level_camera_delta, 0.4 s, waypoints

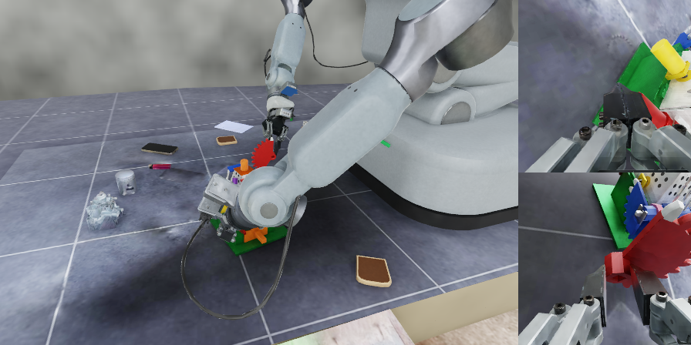R 45 455 971, -12 63 -77, -88 -42 -21, 22. L -91 491 619, -36 71 60, 34 -50 79, 0. Camera 584, 0 48 88, 100 0 0

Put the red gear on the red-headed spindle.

R527505446482525455478
